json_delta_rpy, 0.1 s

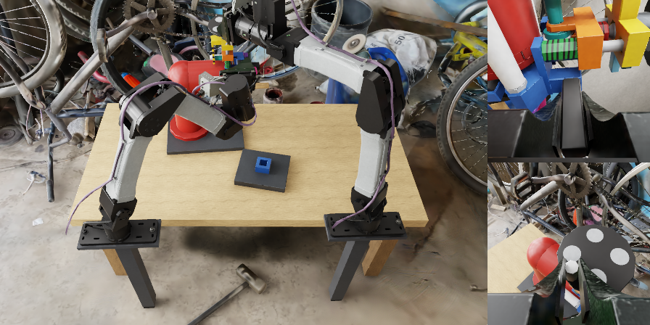R 406 41 828, 77 63 -10, 64 -77 6, 14. L 412 -21 704, 98 13 11, -10 -8 99, 18. Camera -578 26 1402, 66 -3 -75, -4 -100 0

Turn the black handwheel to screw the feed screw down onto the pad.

{"right": {"position": {"x": 1.6, "y": -1.5, "z": 0.7}, "rotation": {"roll": -0.3, "pitch": 0.2, "yaw": -0.3}, "grip": 0.00}, "left": {"grip": 0.00}}
